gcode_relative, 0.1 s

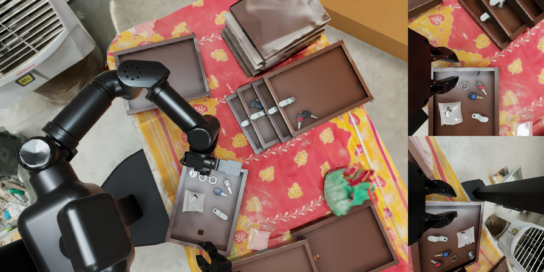R 168 -266 48, -27 48 -83, 68 71 19, 44. L 362 2 46, 11 -10 -99, -69 -72 0, 44. Camera 340 6 1229, 5 8 -100, 86 -51 0

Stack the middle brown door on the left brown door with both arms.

T1 G91 G1 X0.2 Y0.4 Z-6.7 A0.0 B0.0 C0.0 S45.1
T2 G91 G1 X0.4 Y0.2 Z-7.7 A0.0 B0.0 C0.0 S45.2
